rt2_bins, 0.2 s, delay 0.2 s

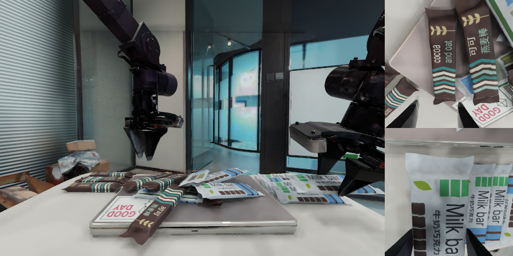R 288 -266 67, 28 20 -94, 96 -1 28, 49. L 375 108 98, 3 2 -100, -71 -70 -4, 40. Camera -34 -11 181, 100 1 -5, 1 -100 0

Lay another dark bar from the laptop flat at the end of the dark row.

0 128 128 128 128 128 128 235 128 128 128 128 128 128 143
